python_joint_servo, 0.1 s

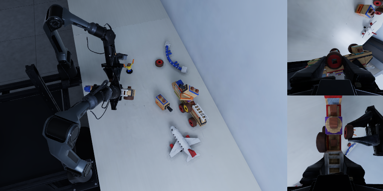R joints 56 89 -53 -4 20 -99, 243 15 167, 40 49 -77, 28 74 61, 31. L joints -8 91 -46 -51 61 -9, 233 120 148, -6 -66 -75, 55 -65 53, 51. Camera 180 -662 1129, 15 54 -83, 97 -26 0
right.servo_j([0.971, 1.558, -0.924, -0.072, 0.349, -1.730])
right.gripper.move(0.031)
left.servo_j([-0.144, 1.590, -0.810, -0.891, 1.070, -0.165])
left.gripper.move(0.051)

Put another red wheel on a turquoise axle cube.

right.gripper.move(0.018)
left.servo_j([-0.154, 1.602, -0.807, -0.904, 1.058, -0.155])
left.gripper.move(0.040)
